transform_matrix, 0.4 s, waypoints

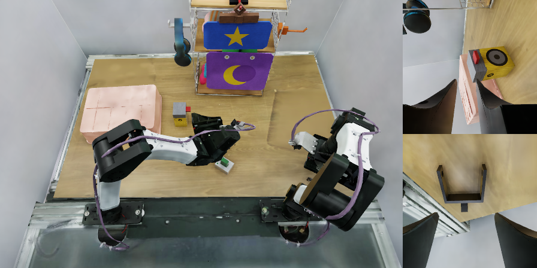R 132 -439 77, 3 -1 -100, 89 -45 3, 81. L 313 11 125, 96 11 -26, -24 -13 -96, 26. Camera -167 -19 861, 49 2 -87, -1 -100 -2
right matrix: 0.447 0.894 0.026 0.132 0.895 -0.447 -0.011 -0.439 0.001 0.028 -1.000 0.077; gripper: 0.081
left matrix: 0.140 -0.241 0.961 0.313 -0.985 -0.130 0.111 0.011 0.098 -0.962 -0.255 0.125; gripper: 0.026

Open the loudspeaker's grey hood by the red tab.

right matrix: 0.446 0.895 -0.002 0.129 0.895 -0.446 0.005 -0.438 0.004 -0.004 -1.000 0.075; gripper: 0.082
left matrix: 0.203 -0.154 0.967 0.326 -0.979 -0.020 0.202 0.012 -0.012 -0.988 -0.155 0.094
